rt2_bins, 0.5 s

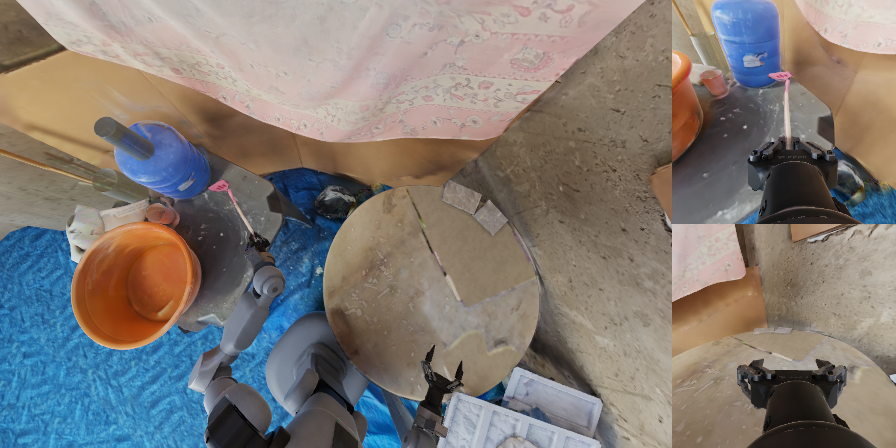R 416 -204 184, 95 17 -27, 16 -99 -5, 102. L 290 620 104, 22 70 -68, 95 -31 -1, 12. Camera 385 260 1198, 13 11 -98, 63 -77 -1

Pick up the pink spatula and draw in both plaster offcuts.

0 128 128 128 128 128 128 0 130 127 132 128 127 127 255
